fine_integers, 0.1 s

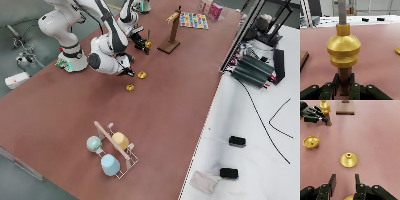R 440 -484 119, 12 71 -69, 99 -13 4, 40. L 370 -119 33, 90 -29 -32, -30 -95 2, 25. Camera 848 -1136 859, -22 56 -80, 89 45 7
43962,-48413,11869,-18723,-16665,-8386,3954,36977,-11936,3254,23859,-3546,16995,2521

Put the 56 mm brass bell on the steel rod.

44151,-52087,9998,-18752,-16778,-7768,3993,36951,-11961,3272,23860,-3557,16997,0
